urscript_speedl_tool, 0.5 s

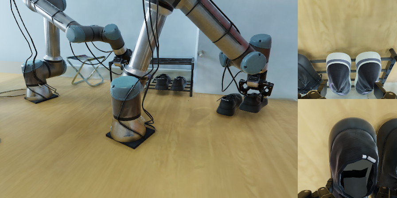R 527 334 826, 26 92 29, -77 2 64, 69. L -126 247 1113, 19 77 62, -95 0 30, 87. Camera 426, 0 38 93, 100 1 0

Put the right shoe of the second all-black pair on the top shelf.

speedl(in_tool([-0.008, 0.241, -0.195, 0.00, 0.10, -0.11]), a=5) # right
rq_move(171) # right
speedl(in_tool([0.000, 0.000, 0.000, 0.00, 0.00, 0.00]), a=5) # left
rq_move(0) # left
